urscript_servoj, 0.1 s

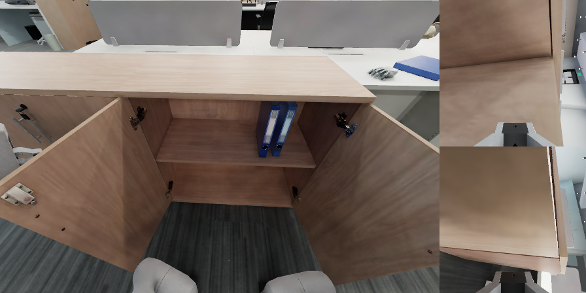R joints 12 -43 -50 -84 29 81 -101, 204 -553 832, 75 52 -41, 38 18 91, 0. L joints -20 -39 58 -78 -36 74 23, 217 553 830, 66 -66 -37, 21 -31 93, 0. Camera -59 38 1168, 70 4 -71, 5 -100 0
servoj([0.2181, -0.7531, -0.8722, -1.4606, 0.5059, 1.4212, -1.7543]) # right
rq_move(255) # right
servoj([-0.3410, -0.6862, 1.0105, -1.3668, -0.6283, 1.2892, 0.4078]) # left
rq_move(255) # left

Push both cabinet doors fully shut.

servoj([0.2148, -0.7597, -0.8697, -1.4673, 0.5093, 1.4211, -1.7546]) # right
